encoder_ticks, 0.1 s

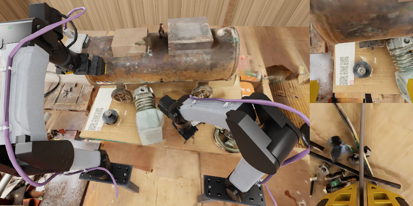R joints 49 99 57 -50 15 98, 210 -72 22, 16 -20 -97, -76 -66 1, 5. L joints 14 77 99 -83 6 10, 275 300 312, 49 1 -87, 4 -100 1, 93. Camera -90 -20 694, 54 14 -83, 14 -99 -7
2608,3179,2692,1479,2215,3166,5,2204,2921,3171,1102,2115,2163,93

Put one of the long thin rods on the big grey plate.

2608,3156,2695,1475,2214,3166,0,2204,2921,3171,1102,2115,2163,93
